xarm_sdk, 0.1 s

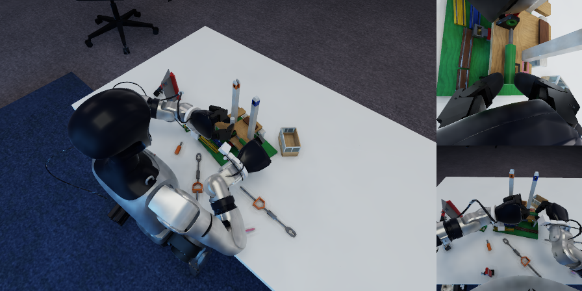R 322 -106 97, 54 43 -72, 83 -13 54, 13, tips -12 74 127, -12 95 125, -49 43 59. L 335 -16 145, 89 -40 -23, -41 -91 1, 12, tips 5 72 124, 7 91 130, 46 40 57. Camera -106 -358 794, 43 39 -81, 67 -74 0
right.set_servo_cartesian([322.2, -106.0, 96.5, 143.0, -25.1, 98.9])
right.set_gripper_position(115)
right.move_thumb(-11.8, 74.1, 127.0)
right.move_index(-11.8, 95.4, 124.6)
right.move_middle(-49.1, 43.0, 59.4)
left.set_servo_cartesian([335.2, -16.5, 144.5, 177.5, -76.5, -21.5])
left.set_gripper_position(109)
left.move_thumb(5.3, 71.9, 124.3)
left.move_index(6.6, 91.1, 130.2)
left.move_middle(45.7, 40.0, 57.4)

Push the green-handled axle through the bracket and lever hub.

right.set_servo_cartesian([321.3, -103.1, 96.5, 142.3, -25.0, 99.3])
right.set_gripper_position(0)
right.move_index(-11.9, 95.5, 124.7)
left.set_servo_cartesian([335.2, -16.4, 144.4, 177.5, -76.5, -21.5])
left.set_gripper_position(0)
left.move_index(6.7, 91.4, 130.4)
